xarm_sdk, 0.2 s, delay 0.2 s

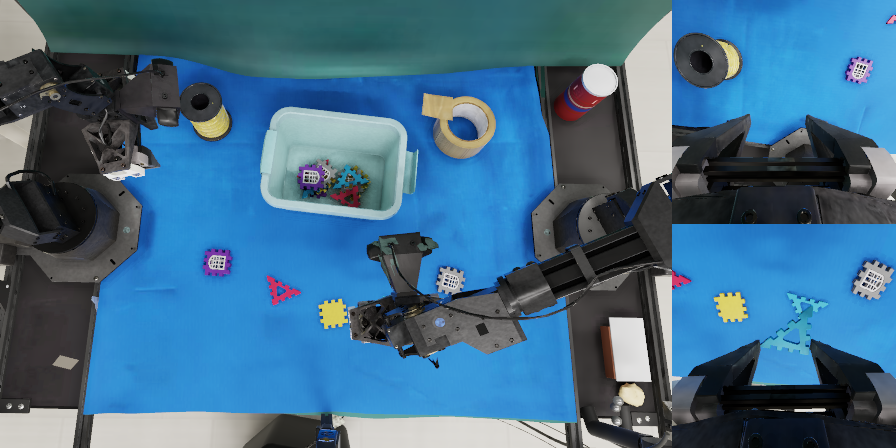R -153 -87 116, 9 2 -100, 11 -99 -1, 52. L 103 297 184, 3 -20 -98, -99 -16 0, 60. Camera -158 20 819, 21 -2 -98, 1 -100 2
right.set_servo_cartesian([-153.0, -86.9, 115.7, -179.3, -5.2, 6.1])
right.set_gripper_position(728)
left.set_servo_cartesian([103.4, 296.5, 184.4, 179.8, -11.5, -80.8])
left.set_gripper_position(844)

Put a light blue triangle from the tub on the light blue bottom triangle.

right.set_servo_cartesian([-176.5, -102.8, 58.5, -179.1, -8.2, -7.2])
right.set_gripper_position(625)
left.set_servo_cartesian([103.3, 296.7, 184.3, 179.7, -11.4, -80.8])
left.set_gripper_position(848)
